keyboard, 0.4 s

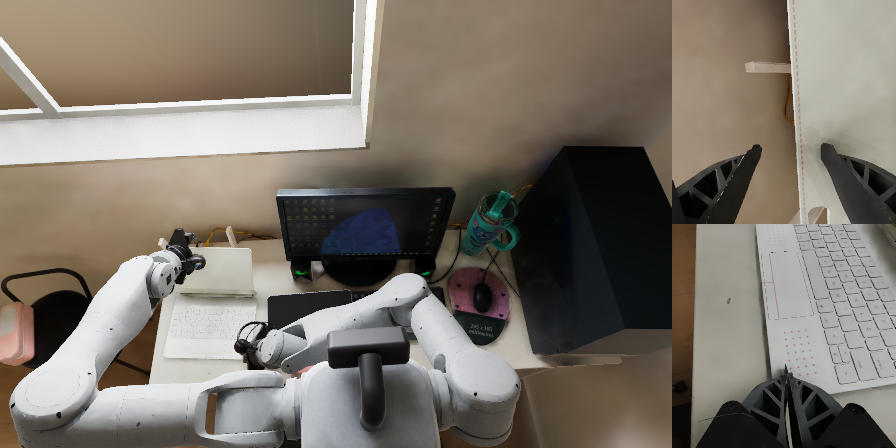R -275 1159 210, -57 81 11, 19 0 98, 0. L -409 997 478, 6 74 67, -8 67 -74, 56. Camera 1176, -1 88 48, 100 1 0

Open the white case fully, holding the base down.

R> a2 r2 w1 L> r1 s1 x1
